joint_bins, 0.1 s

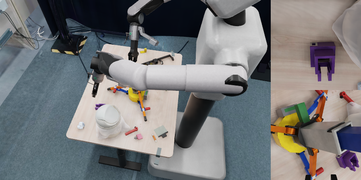R joints 84 55 -116 -85 -13 -45 25, 394 -148 212, -4 60 -80, 34 76 56, 26. L joints -83 3 125 -45 18 -27 -45, 570 58 153, 28 4 -96, -12 99 1, 19. Camera 214 696 1121, 11 -59 -80, -98 -19 0

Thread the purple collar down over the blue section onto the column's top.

128 128 128 128 128 128 128 95 131 126 128 134 128 125 131 68
